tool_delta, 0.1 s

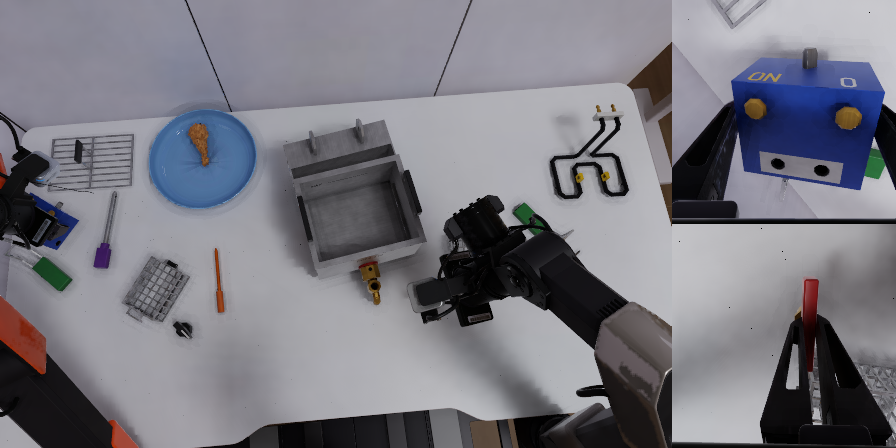R 165 763 92, -33 94 -8, -24 0 97, 8. L -493 766 227, -9 96 26, 85 21 -49, 77. Camera 837, 0 96 27, 100 0 0

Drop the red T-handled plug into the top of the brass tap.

R501500497499500500492 L500500500500500500459
